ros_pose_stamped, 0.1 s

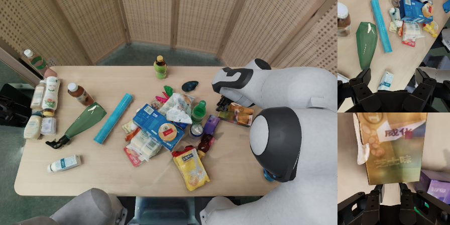R 496 -271 39, -9 23 -97, -95 27 16, 26. L 334 490 311, -10 -57 -81, -62 -61 50, 79. Camera 125 -17 907, 36 1 -93, 2 -100 0
right_pose: {position: {x: 0.4961, y: -0.2715, z: 0.0386}, orientation: {x: -0.590, y: 0.798, z: 0.122, w: 0.032}}
right_gripper: {position: 0.0261}
left_pose: {position: {x: 0.3341, y: 0.4897, z: 0.3113}, orientation: {x: 0.894, y: -0.328, z: 0.056, w: 0.300}}
left_gripper: {position: 0.0787}

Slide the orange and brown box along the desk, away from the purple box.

right_pose: {position: {x: 0.4865, y: -0.2994, z: 0.0376}, orientation: {x: -0.595, y: 0.798, z: 0.095, w: 0.023}}
right_gripper: {position: 0.0263}
left_pose: {position: {x: 0.3339, y: 0.4896, z: 0.3113}, orientation: {x: 0.894, y: -0.328, z: 0.056, w: 0.300}}
left_gripper: {position: 0.0793}
